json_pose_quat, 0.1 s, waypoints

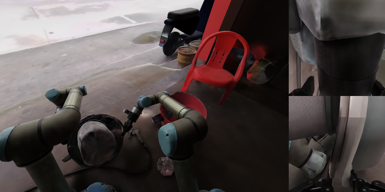R 367 242 143, -77 48 -41, 61 40 -68, 29. L 266 592 217, -88 -31 -36, -32 -17 93, 88. Camera -56 71 989, 69 2 -72, 4 -100 1
{"right": {"position": [0.367, 0.242, 0.143], "rotation": [0.537, -0.542, -0.642, 0.077], "gripper": 0.029}, "left": {"position": [0.266, 0.592, 0.217], "rotation": [0.452, 0.684, -0.460, -0.340], "gripper": 0.088}}

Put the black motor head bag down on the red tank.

{"right": {"rotation": [0.535, -0.544, -0.641, 0.082], "gripper": 0.000}, "left": {"position": [0.265, 0.592, 0.216], "rotation": [0.452, 0.685, -0.456, -0.344], "gripper": 0.084}}
